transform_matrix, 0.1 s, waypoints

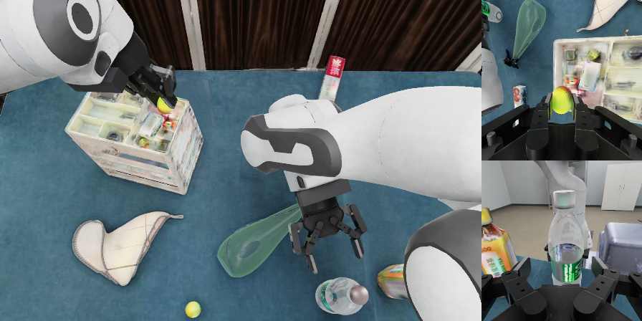R 255 -186 146, -89 -34 -30, -34 94 -3, 85. L 518 158 295, -7 -32 -94, 21 92 -33, 25. Camera 176 -3 860, 37 2 -93, 4 -100 0
right matrix: -0.292 -0.342 -0.893 0.255 -0.075 0.939 -0.335 -0.186 0.953 -0.031 -0.300 0.146; gripper: 0.085
left matrix: -0.976 0.209 -0.067 0.518 0.220 0.921 -0.322 0.158 -0.006 -0.328 -0.944 0.295; gripper: 0.025

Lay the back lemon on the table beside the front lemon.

right matrix: -0.242 -0.317 -0.917 0.266 -0.083 0.948 -0.306 -0.175 0.967 0.002 -0.256 0.149
left matrix: -0.978 0.198 -0.065 0.521 0.209 0.928 -0.308 0.165 0.000 -0.315 -0.949 0.307; gripper: 0.000
